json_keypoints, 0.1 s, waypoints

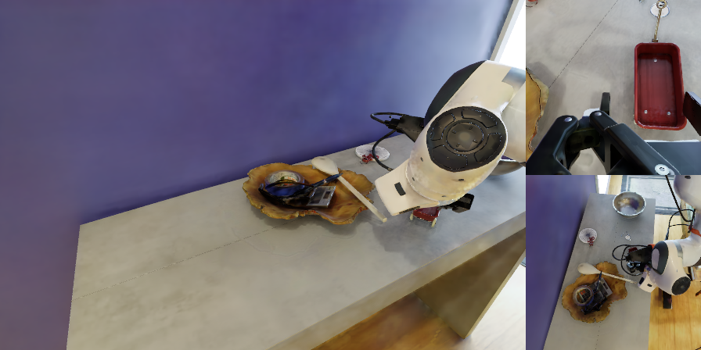R 386 233 65, 35 -60 -72, -89 -46 -5, 68. Camera 136 757 436, 74 -41 -54, -50 -87 -2
{"arm": {"points": [343.8, 305.7, 150.7, 424.8, 253.2, 66.8, 346.2, 212.9, 62.7]}}

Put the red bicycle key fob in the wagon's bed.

{"arm": {"points": [386.3, 272.9, 191.0, 459.2, 227.7, 96.3, 378.5, 193.8, 91.0]}}
